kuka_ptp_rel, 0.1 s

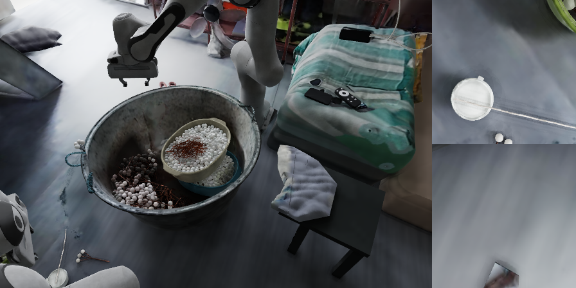R joints -19 0 -39 -134 8 134 -55, 447 -263 251, -4 10 -99, 86 51 2, 78. L joints 50 -32 30 -167 21 134 -39, 306 432 218, -5 0 -100, 84 -55 -4, 77. Camera -321 485 1065, 29 -57 -77, -89 -46 0

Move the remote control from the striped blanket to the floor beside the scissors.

R: PTP_REL {A1 -0.01, A2 -2.36, A3 1.28, A4 -0.24, A5 -1.61, A6 -1.82, A7 1.49}
R: GRIP(77.3)
L: GRIP(78.0)
